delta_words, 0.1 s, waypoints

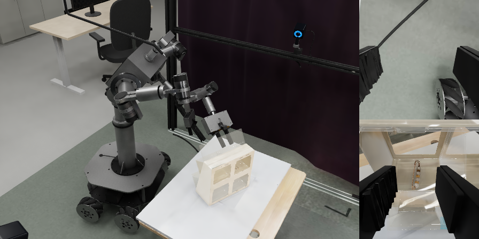R 243 1090 1375, 40 63 -67, -85 -1 -52, 39. L 102 1620 2207, 20 98 -7, -32 0 -95, 72. Base. Camera 1326, 0 56 83, 100 0 0

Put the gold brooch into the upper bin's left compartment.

R left 6 up 8 away 8 tipnear 1 open 1 L right 1 tipaway 0 B500500500
